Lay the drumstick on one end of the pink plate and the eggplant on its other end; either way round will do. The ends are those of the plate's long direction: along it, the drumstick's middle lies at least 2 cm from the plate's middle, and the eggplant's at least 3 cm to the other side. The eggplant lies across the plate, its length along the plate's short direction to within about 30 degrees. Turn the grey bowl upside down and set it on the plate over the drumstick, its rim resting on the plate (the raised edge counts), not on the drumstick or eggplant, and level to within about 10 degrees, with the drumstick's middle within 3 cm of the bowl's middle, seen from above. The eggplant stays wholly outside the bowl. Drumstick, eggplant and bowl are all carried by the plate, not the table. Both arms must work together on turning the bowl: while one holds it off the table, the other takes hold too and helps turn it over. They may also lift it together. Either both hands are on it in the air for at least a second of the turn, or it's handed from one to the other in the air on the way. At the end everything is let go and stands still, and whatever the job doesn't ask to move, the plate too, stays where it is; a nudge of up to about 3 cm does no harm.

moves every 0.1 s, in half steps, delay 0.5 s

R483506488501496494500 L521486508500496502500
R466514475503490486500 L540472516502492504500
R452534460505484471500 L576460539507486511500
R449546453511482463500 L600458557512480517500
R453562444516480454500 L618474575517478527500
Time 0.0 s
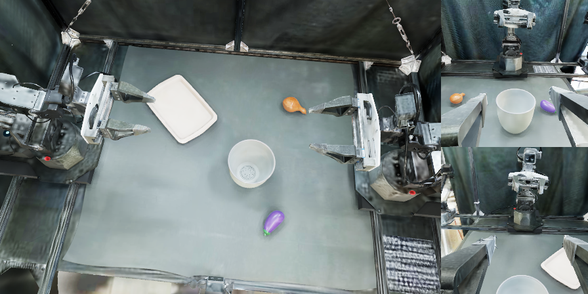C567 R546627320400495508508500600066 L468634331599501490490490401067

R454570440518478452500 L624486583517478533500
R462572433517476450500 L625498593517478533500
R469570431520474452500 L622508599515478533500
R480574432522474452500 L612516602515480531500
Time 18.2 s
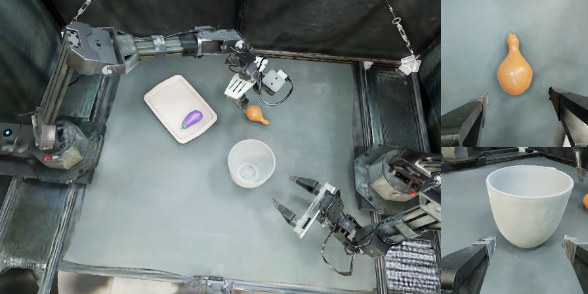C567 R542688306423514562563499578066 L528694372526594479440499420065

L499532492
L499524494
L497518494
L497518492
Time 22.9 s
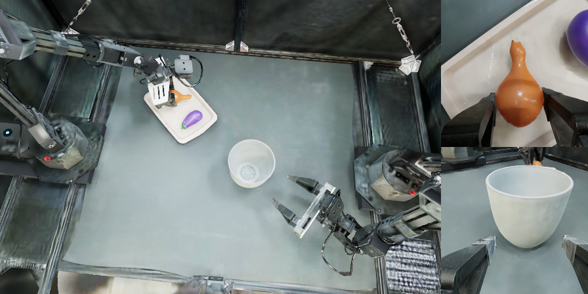C567 R542688306423514562563499578066 L467704382534594505515499401045

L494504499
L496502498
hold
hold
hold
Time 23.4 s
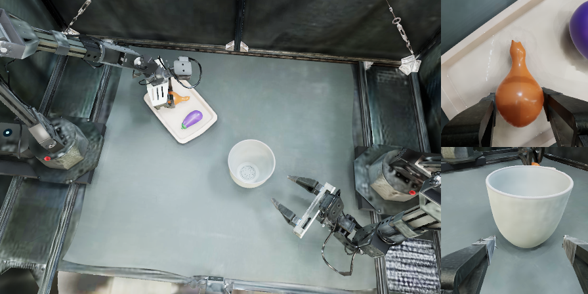C567 R542688306423514562563499578066 L465706381532595503515499401045

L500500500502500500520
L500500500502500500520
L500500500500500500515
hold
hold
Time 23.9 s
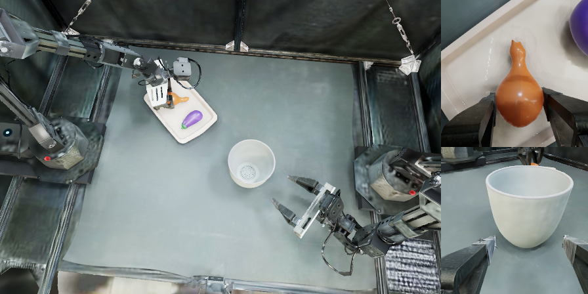C567 R542688306423514562563499578066 L465706381532595503515498401045

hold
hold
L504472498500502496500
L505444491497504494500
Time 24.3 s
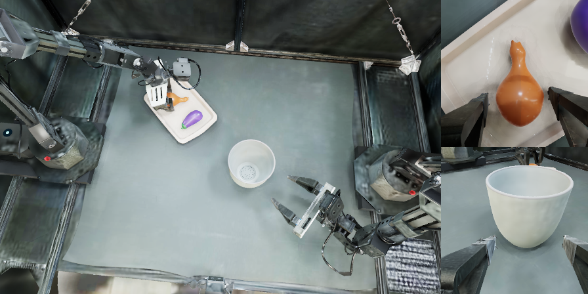C567 R542688306423514562563499578066 L464706381531595503514499401063

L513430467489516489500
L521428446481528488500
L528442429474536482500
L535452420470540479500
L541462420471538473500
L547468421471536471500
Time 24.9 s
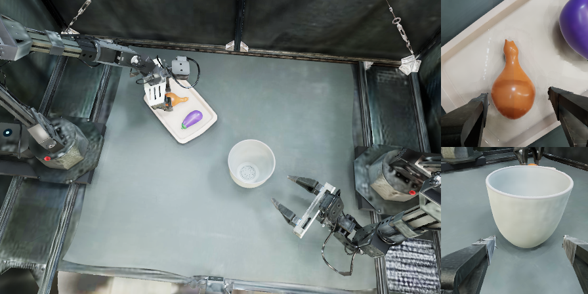C567 R542688306423514562563499578066 L464702379532595500512496401064

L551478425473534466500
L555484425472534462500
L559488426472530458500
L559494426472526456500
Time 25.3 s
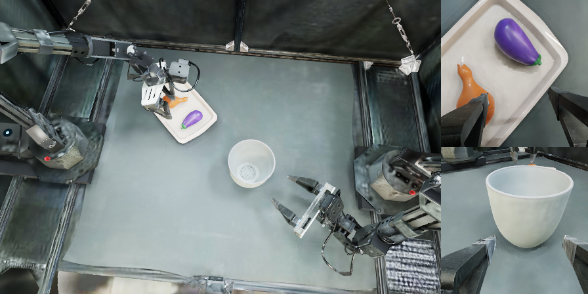C567 R542688306423514562563499578066 L468694366539589477488480403064

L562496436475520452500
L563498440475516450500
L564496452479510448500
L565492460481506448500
